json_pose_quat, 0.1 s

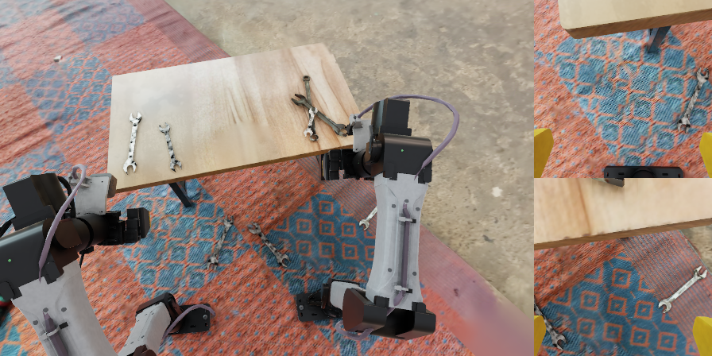R 276 -267 290, 44 2 -90, -2 -100 -3, 94. L 187 258 309, 49 -1 -87, -3 -100 -1, 94. Camera -39 -49 876, 46 -2 -89, -9 -100 -2
{"right": {"position": [0.276, -0.267, 0.290], "rotation": [0.011, -0.975, 0.012, -0.223], "gripper": 0.094}, "left": {"position": [0.187, 0.258, 0.309], "rotation": [0.000, 0.968, -0.013, 0.253], "gripper": 0.094}}

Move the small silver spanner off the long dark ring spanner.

{"right": {"position": [0.279, -0.265, 0.297], "rotation": [0.006, -0.972, 0.019, -0.235], "gripper": 0.054}}
